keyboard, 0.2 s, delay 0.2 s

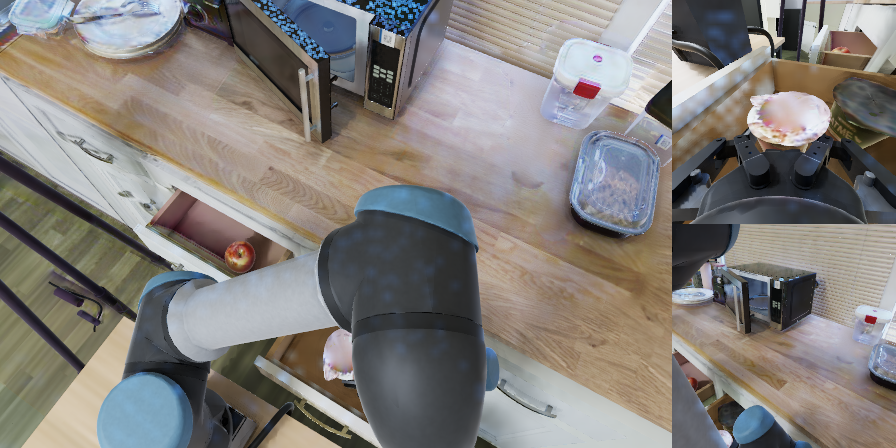R 32 1027 200, -81 57 15, 19 0 98, 77. Camera 879, 0 89 46, 100 0 0

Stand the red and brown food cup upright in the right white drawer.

> f3 x1
